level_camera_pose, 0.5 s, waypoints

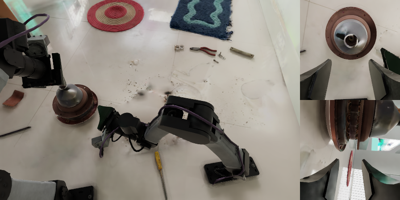R -209 635 339, -91 14 40, -12 -99 6, 41. L -340 466 362, -6 83 56, 99 0 11, 67. Camera 704, 0 85 53, 100 0 0
R448659335409514540488401506041 L415617340494583556599500511067

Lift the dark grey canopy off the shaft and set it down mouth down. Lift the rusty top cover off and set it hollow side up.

R446655335408507540493400503040 L415617341494583556599500511066
